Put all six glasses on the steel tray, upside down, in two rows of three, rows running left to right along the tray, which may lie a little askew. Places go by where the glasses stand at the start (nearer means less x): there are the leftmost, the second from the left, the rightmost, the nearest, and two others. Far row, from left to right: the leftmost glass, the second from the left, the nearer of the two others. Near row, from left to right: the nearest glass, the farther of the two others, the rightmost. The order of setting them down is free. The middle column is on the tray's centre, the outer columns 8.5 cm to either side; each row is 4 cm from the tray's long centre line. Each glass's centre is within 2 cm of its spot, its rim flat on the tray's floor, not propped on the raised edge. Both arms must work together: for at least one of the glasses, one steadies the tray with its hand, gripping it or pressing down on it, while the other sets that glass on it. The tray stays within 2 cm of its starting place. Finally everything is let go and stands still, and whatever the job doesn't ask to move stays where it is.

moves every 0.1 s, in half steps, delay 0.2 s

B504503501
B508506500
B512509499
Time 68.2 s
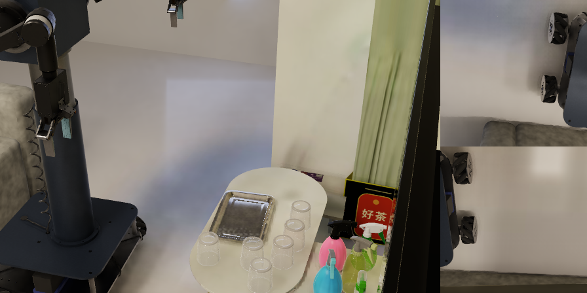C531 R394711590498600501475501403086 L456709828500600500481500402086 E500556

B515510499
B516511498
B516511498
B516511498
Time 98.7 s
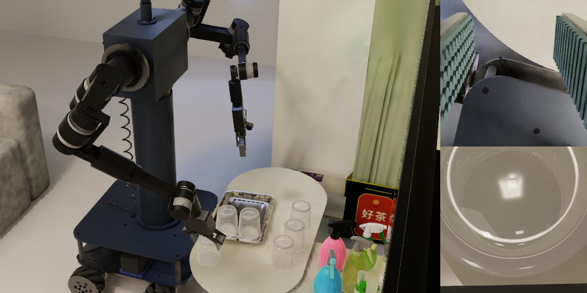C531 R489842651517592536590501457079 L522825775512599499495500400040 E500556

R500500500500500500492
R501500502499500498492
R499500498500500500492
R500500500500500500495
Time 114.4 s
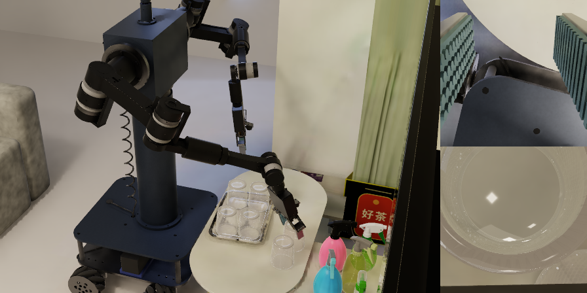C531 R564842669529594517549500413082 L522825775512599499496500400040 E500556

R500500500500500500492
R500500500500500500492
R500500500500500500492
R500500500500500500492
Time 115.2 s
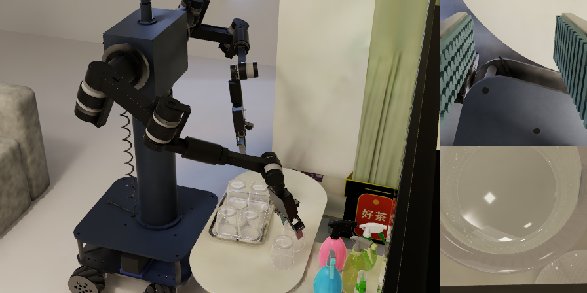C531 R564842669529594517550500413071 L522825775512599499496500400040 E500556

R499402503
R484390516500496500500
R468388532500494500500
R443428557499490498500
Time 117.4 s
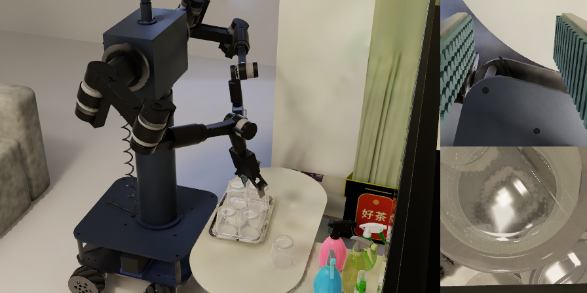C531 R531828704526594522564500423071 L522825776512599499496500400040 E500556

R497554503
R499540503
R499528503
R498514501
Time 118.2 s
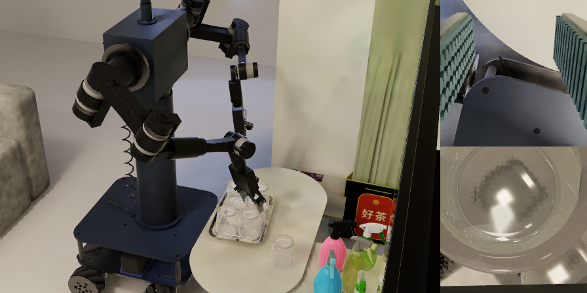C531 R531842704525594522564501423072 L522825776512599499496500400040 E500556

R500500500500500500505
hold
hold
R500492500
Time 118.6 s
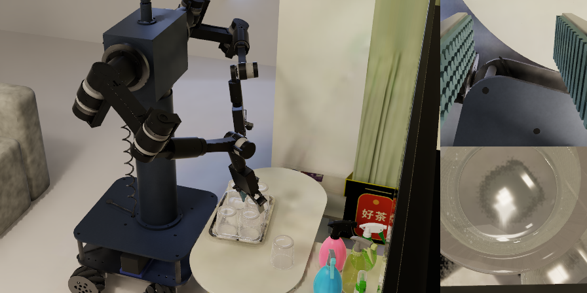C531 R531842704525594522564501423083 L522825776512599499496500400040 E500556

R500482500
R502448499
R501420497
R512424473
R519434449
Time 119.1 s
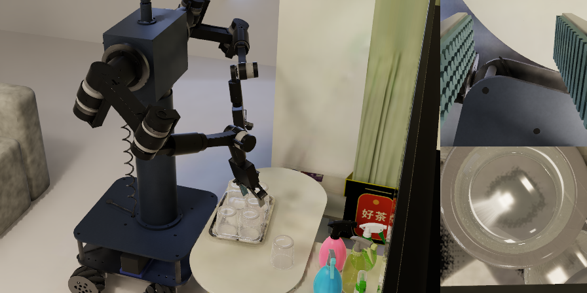C531 R531831706526594522564501424083 L522825776512599499496500400040 E500556

R533464415498500501500
R545488386
R547498375499504503500
R549502372499504504500
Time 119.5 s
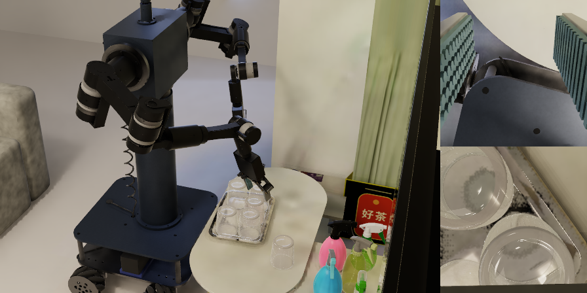C531 R537822689525594522566500425083 L522825776512599499496500400040 E500556

R548504372499502503500
R550506370497502503500
R541506388
R536506400
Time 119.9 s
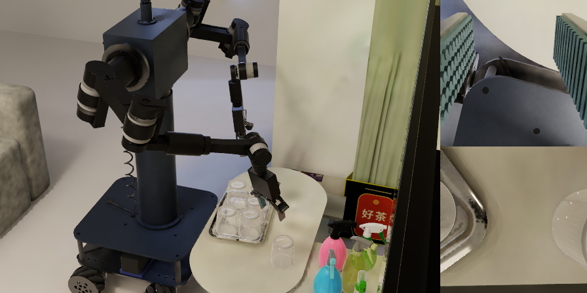C531 R548824660523595520565500424083 L522825776512599499496500400040 E500556

R524506439
R511502475
R504500492
hold
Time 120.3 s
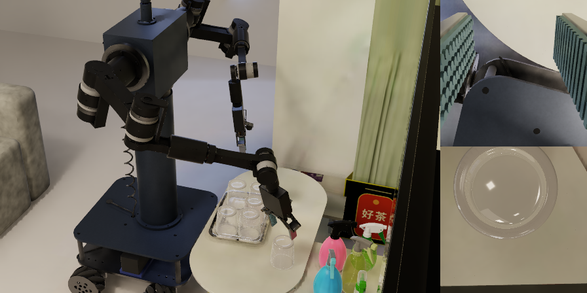C531 R553824646523595519564500423083 L522825775512599499496500400040 E500556

hold
hold
R498520501
R499538503
R497556503
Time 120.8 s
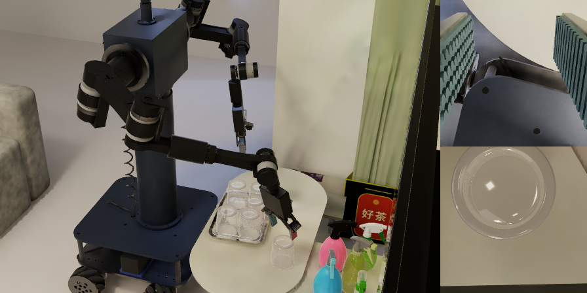C531 R553825645523595519564500423083 L522825775512599499496500400040 E500556

R497568503499500503500
R496562501
R498550501
R501530502
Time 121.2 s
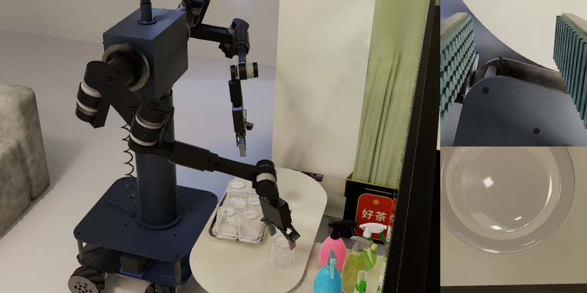C531 R553838646522596519564500423083 L522825775512599499495500400040 E500556

R501514502
R500504500500500500495
R498500501500500500495
R500498500500500500495
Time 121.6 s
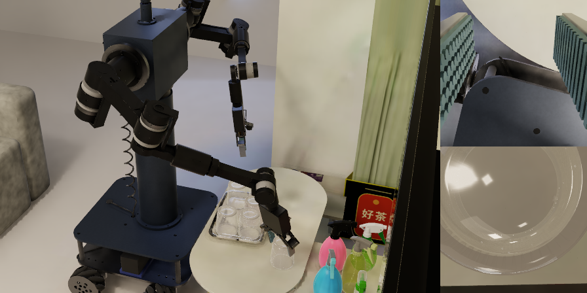C531 R553842646522596518564500423082 L522825775512599499495500400040 E500556

R500500500500500500492
R500500500500500500492
R500500500500500500492
R500500500500500500492
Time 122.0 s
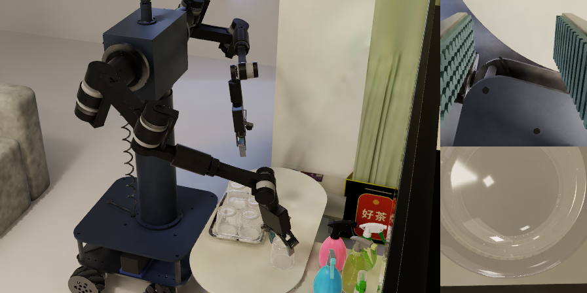C531 R553842646522596519564500423071 L522825775512599499495500400040 E500556

R500502500500500500492
R500502500500500500495
R500500500500500500495
R500490500500500500506
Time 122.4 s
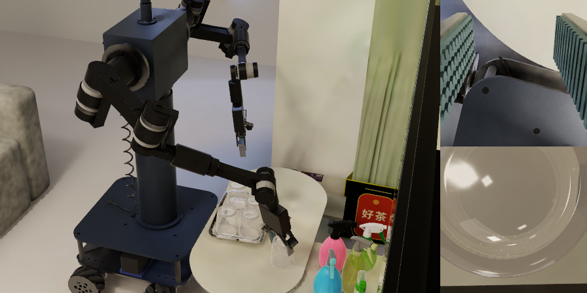C531 R553842646522596519564500423069 L522825775512599499495500400040 E500556

R500480500
R496438508
R493402511
R477386537499502498500
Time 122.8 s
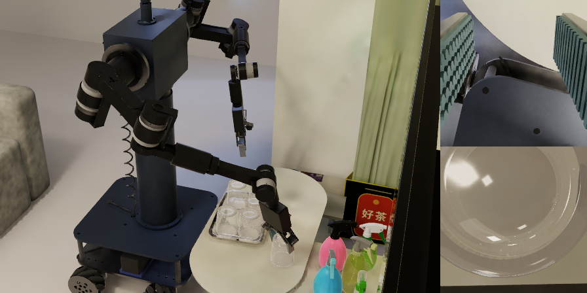C531 R552836648521596519564501423069 L522825775512599499495500400040 E500556

R459388560
R445428575499502498500
R438466592499504498500
R433488596
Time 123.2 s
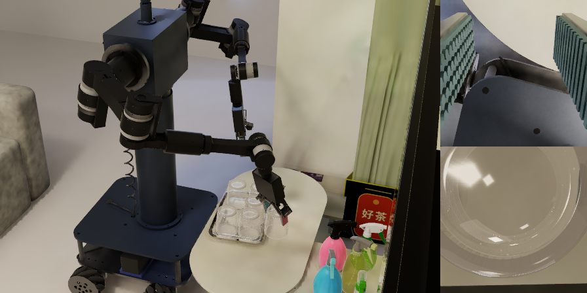C531 R545814660523596519562500422069 L522825775512599499495500400040 E500556

R433496602500502500500
R433502598
R434502600500502500500
R433506602
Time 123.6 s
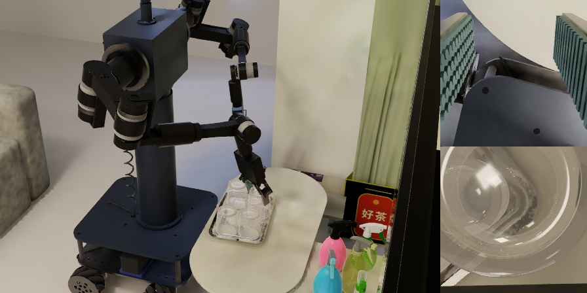C531 R530813682523596518559501420069 L522825775512599499495500400040 E500556

R432510600498502501500
R439510590
R447508583499500498500
R468506551
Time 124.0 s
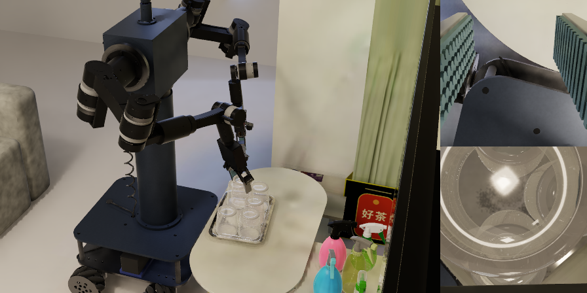C531 R516814702523596517557501418069 L522825775512599499495500400040 E500556

R485504524
R495502510
hold
hold
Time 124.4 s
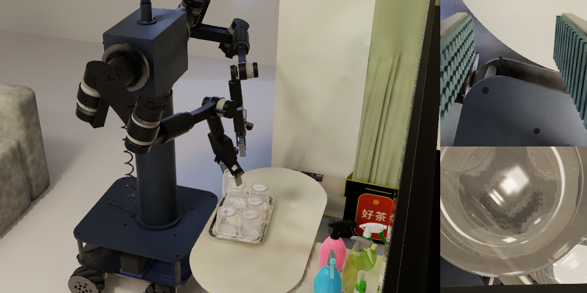C531 R511815709524596516557500418069 L522825775512599499495500400040 E500556

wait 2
R500514500
R500528500
R498548501
R496562501
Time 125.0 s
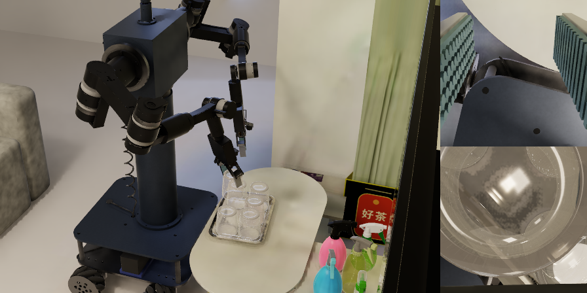C531 R511818709524596516557500418069 L522825775512599499495500400040 E500556

R496568501
R496570501
R496560501
R497552503
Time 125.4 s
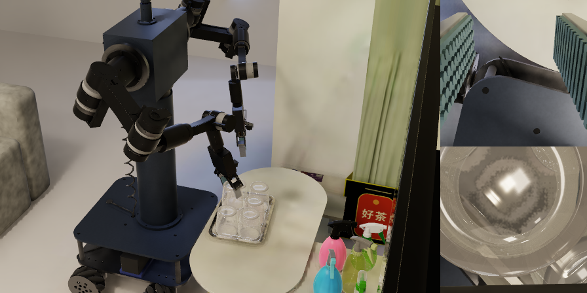C531 R511832709524596516557500418069 L522825775512599499495500400040 E500556

R498540501
R498528501
R498516501
R498506501
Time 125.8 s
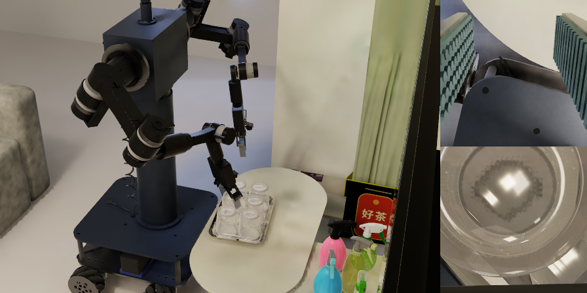C531 R511841709523596516556500417069 L522825775512599499495500400040 E500556

R501502502500500500515
R501502502500500500515
R500500500500500500513
R500500500500500500505
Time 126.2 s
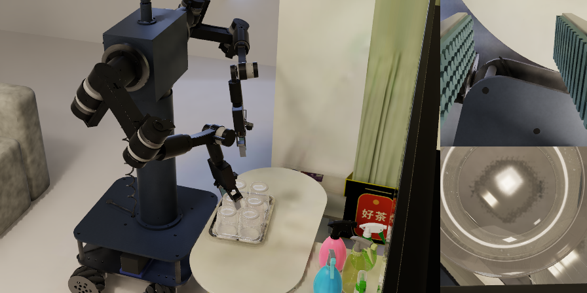C531 R511841709524596516557500418079 L522825775512599499495500400040 E500556

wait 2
R500496500
R500490500
R502464499
R500440500
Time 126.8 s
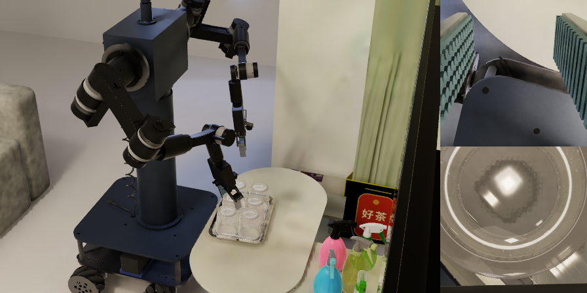C531 R511840710524596516557500418083 L522825775512599499495500400040 E500556

R502400499
R503370497502502499500
R513344494501514497500
R519332487501526496500
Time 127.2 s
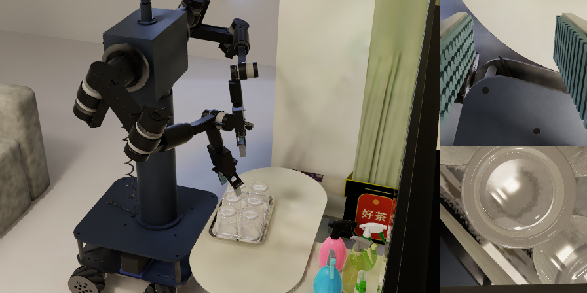C531 R511820711523596518557501418083 L522825775512599499495500400040 E500556

R528338484501534491500
R534350480503542489500
R530388482503544489500
R532416481501544489500
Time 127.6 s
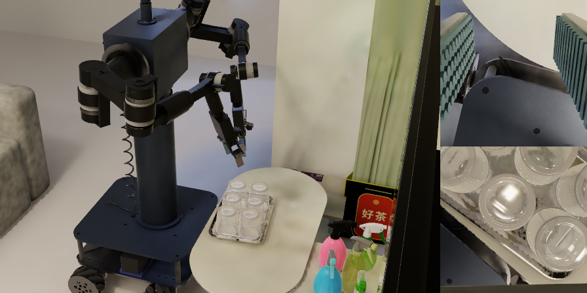C531 R515786708531594512532502405083 L522825775512599499495500400040 E500556

R527454485499538492500
R522480489499534492500
R512494492501520496500
R505498496499508498500
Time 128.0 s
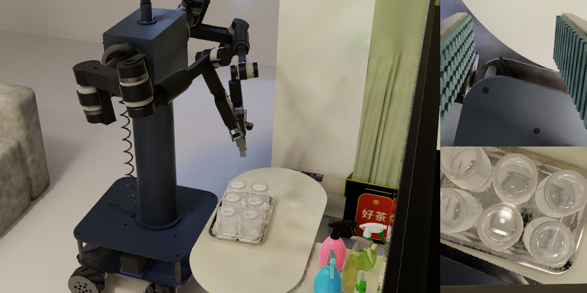C531 R520775704539592502501502400083 L522825775512599499495500400040 E500556

hold
hold
hold
hold
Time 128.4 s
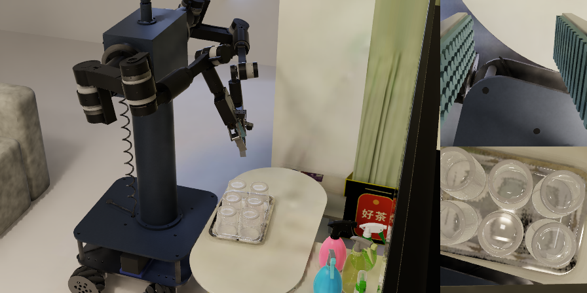C531 R521774704540592500498501400083 L522825775512599499495500400040 E500556

hold
hold
hold
hold
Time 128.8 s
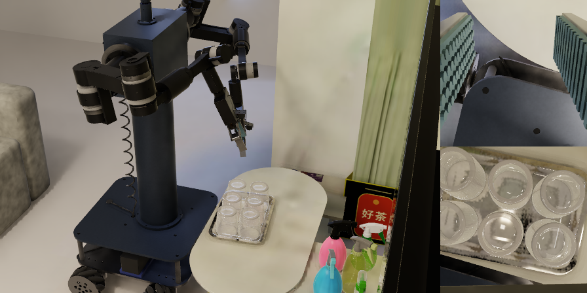C531 R521774704540592500498501400083 L522825775512599499495500400040 E500556

hold
hold
hold
hold
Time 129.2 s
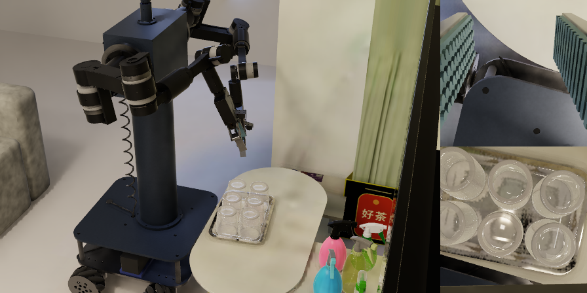C531 R521774704540592500498501400083 L522825775512599499495500400040 E500556

hold
hold
hold
hold
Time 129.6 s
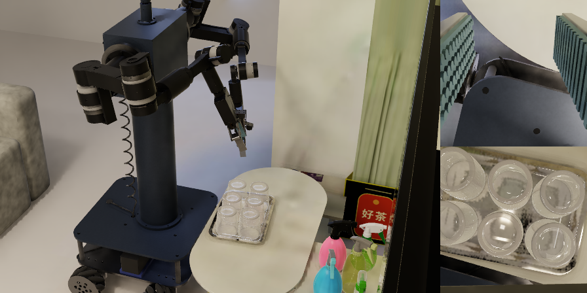C531 R521774704540592500498501400083 L522825775512599499495500400040 E500556

done
